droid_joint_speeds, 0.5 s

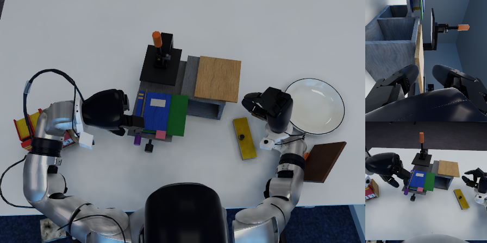R joints -26 -38 1 50 -54 -71 -71, 333 -174 140, 55 83 -1, 3 -1 100, 19, tips -12 71 128, -13 98 126, -49 43 59. L joints -49 63 -31 16 -20 -70 -39, 240 120 170, -7 -36 -93, -10 -92 37, 29, tips 8 63 126, 9 100 133, 46 40 57. Camera 1 0 849, 36 -1 -93, -2 -100 0

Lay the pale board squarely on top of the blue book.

[-0.02, 0.07, 0.05, 0.03, -0.25, 0.08, -0.28, 0.73, 0.000, 0.000, 0.000, 0.000, 0.000, 0.000, 0.000, 0.000, 0.000, 0.00, 0.00, 0.00, 0.00, 0.00, 0.00, 0.00, 0.65, 0.000, 0.000, 0.000, 0.000, 0.000, 0.000, 0.000, 0.000, 0.000]
